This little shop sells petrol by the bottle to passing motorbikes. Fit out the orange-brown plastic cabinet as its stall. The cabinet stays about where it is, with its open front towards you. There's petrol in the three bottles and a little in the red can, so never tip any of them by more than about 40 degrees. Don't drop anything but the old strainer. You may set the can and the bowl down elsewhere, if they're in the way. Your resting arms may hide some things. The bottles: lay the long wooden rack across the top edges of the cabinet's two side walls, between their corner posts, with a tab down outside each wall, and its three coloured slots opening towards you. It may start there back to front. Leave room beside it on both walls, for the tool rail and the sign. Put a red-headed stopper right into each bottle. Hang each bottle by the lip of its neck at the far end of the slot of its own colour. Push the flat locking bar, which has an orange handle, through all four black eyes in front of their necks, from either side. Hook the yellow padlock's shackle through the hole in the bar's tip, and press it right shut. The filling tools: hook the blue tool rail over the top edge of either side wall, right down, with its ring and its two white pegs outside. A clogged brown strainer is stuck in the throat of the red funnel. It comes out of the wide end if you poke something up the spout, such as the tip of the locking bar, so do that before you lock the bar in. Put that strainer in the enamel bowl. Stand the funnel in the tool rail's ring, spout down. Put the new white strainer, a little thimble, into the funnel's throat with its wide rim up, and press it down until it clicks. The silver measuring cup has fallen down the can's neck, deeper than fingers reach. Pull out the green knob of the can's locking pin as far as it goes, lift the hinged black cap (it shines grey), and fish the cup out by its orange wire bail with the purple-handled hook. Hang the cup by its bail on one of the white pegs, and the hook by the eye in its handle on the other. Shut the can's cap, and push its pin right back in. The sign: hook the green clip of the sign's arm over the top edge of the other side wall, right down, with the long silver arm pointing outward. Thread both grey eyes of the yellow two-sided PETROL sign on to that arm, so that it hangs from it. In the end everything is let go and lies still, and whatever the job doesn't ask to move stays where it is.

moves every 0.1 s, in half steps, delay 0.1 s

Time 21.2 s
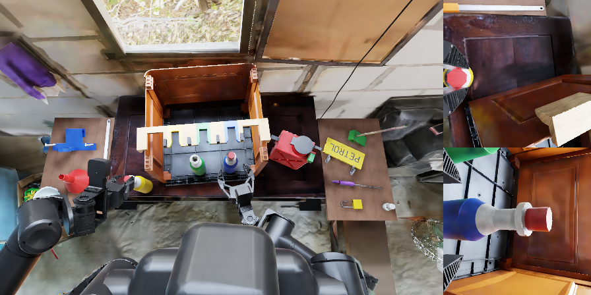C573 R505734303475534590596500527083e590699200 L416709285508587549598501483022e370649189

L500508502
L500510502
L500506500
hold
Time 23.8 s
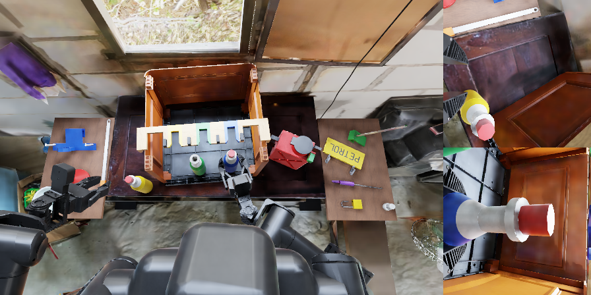C573 R503726309472534590595499530055e588701205 L393713283526584548591495460037e377653176

R503406488 L420580482482540502506
R501422508500508504490 L417584470477544508509
R505448528498518504490 L418582464475546515506
R502474520500512504490 L419576456476546523506
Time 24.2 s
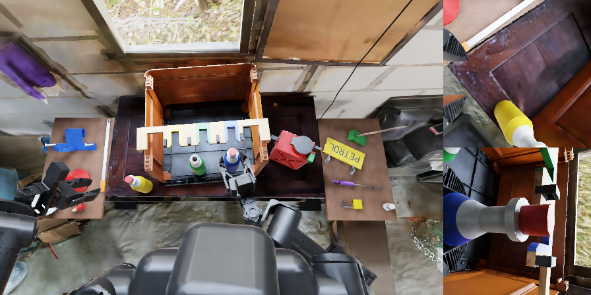C573 R503712308474535590596499529055e588701204 L378728280535590527575491434046e371643185

R499484508 L416572448475546529500
R500496502 L416562444480542536500
L416554442484540542500
L439540454492528535500
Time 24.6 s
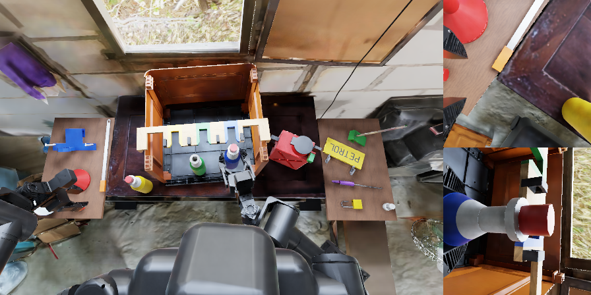C573 R504710310476534591597500526055e585703205 L360741270516599504552495414050e367639194

L461528470497520528500
L484514484500510516500
L499504492
hold
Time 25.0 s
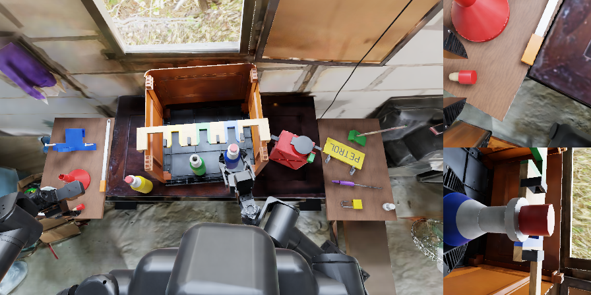C573 R504710310476534591597500526055e585703205 L353746265500600500542500409050e367637194

hold
hold
R499498514498500500490 L498524502
R497498528496500500490 L498548502
R498494540 L500560498
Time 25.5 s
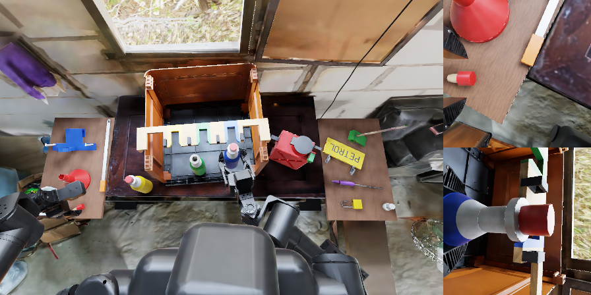C573 R503710312476535590597500526055e584703206 L353749265499600501541501409050e367638195

R498496540 L500558498498498500500
R498498540 L500542498
R498500540 L500526498
R498498542 L498510500500500500460
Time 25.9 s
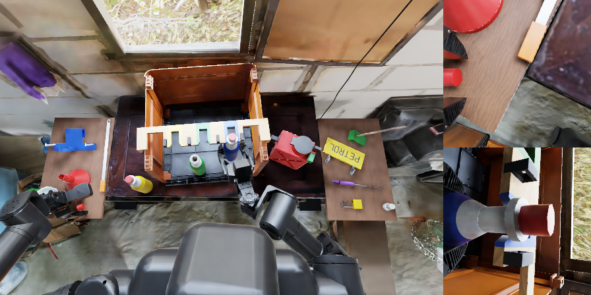C573 R503710319476536590597501526055e580705212 L353759265499600500542500409050e365640201

R498498542 L500502502500500500460
R499500532 L500500502500500500460
R500502520 L500500502500500500478
R499508510 L500500502500500498479
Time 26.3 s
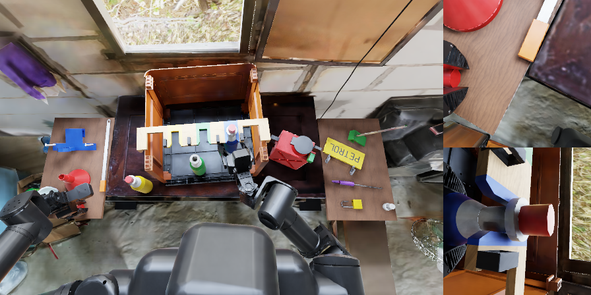C573 R503710326476536590597500526055e578706217 L353759264499600500542500409023e365640202

R498510504 L500500502500500498479
R498508502500500500526 L500482502
R498506498498500498526 L500466502
R500506498498500498523 L499456506
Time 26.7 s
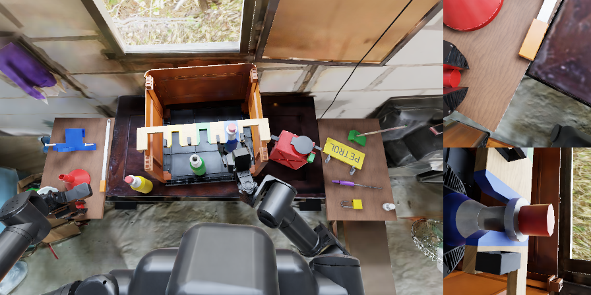C573 R502711327476535591597501525062e578706217 L353757264500600499542499409023e366639200

R498504498500500500510 L501456506
R497504472 L529454509513498489490
R496508442 L558452512525496473490
R492508426 L592444511533494465490
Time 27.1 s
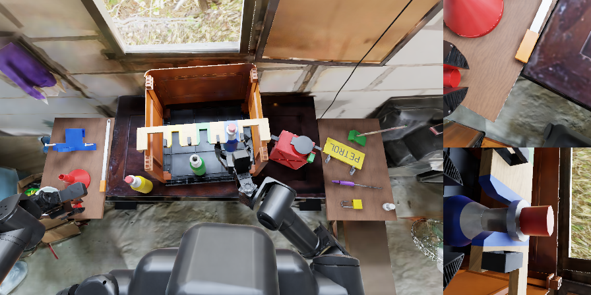C573 R503711324477534591597501525079e579705215 L357749265506600505543502410023e368638192

R492506426 L614436512535492464490
R493506416497490508500 L630434509535492464490
R495506408498482516500 L631434507535490464490e559520406
R510510398498478522500e583436407 L633438502533490465490e565526411
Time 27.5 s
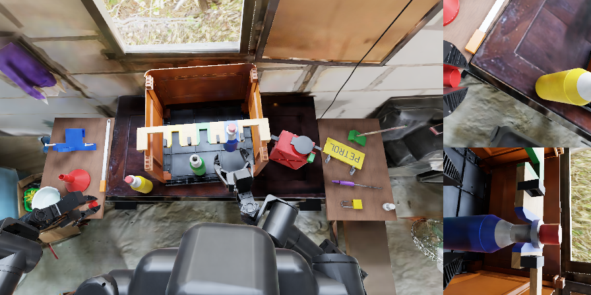C573 R501710309471533590596505529079e586701204 L380736266530591529550511414023e376638175

R517514394499476526500e591414406 L635438506535488464490
R541524405497482526500 L638438508533488465490
R556530420496488524500 L638440508530488463490
R586544439495500515488 L636440516530488463490
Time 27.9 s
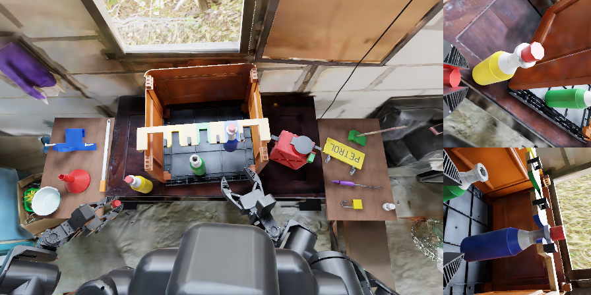C573 R506710291452523585587524543079e603685189 L407724267547572552561516422023e389642159

R606552453495512509488 L635440520531486465490
R622558475496528498479e511448455 L634440531529486465490
R632562493495538490485e488470445 L632442537527488465490
R634552508498550482480 L628442549527488467490e538570494
